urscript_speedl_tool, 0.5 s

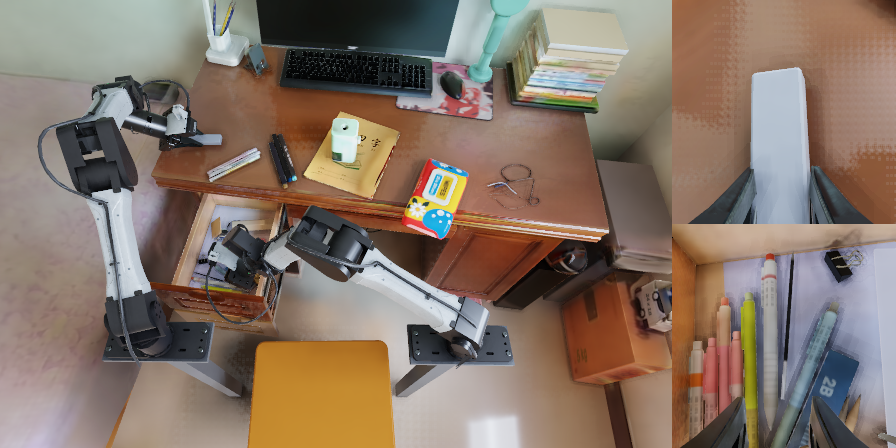R -277 1012 418, -62 78 8, 21 7 98, 33. L -360 806 725, 70 67 23, -2 35 -94, 27. Camera 824, 1 87 50, 100 -1 0

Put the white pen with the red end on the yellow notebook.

speedl(in_tool([0.011, -0.013, 0.059, 0.00, 0.00, 0.00]), a=5) # right
rq_move(215) # right
speedl(in_tool([0.004, -0.003, -0.006, 0.01, -0.02, 0.01]), a=5) # left
rq_move(155) # left
